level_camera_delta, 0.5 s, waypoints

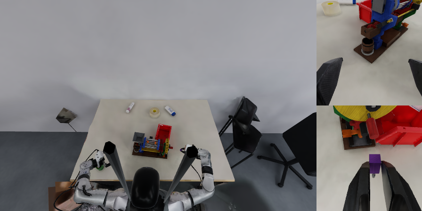R 184 922 366, -72 58 39, 33 -21 92, 11. L -302 893 320, 78 32 53, 57 -2 -82, 81. Camera 1061, 1 76 65, 100 -1 0

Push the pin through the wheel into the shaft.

R445445510505497545489 L500501500500500500501
